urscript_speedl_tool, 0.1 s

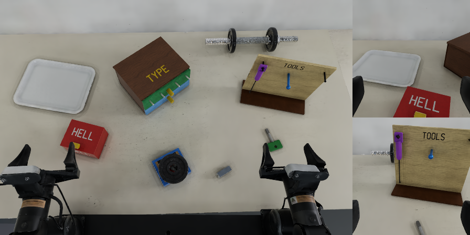R 298 677 191, 1 26 97, 100 -1 -1, 105. L -316 642 179, -7 25 97, 100 3 7, 104. Camera 865, 0 92 38, 100 -1 0

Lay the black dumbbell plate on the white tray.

speedl(in_tool([0.000, 0.000, 0.000, 0.00, 0.00, 0.00]), a=5) # right
rq_move(0) # right
speedl(in_tool([0.024, 0.105, 0.051, -0.48, -0.46, 0.20]), a=5) # left
rq_move(1) # left
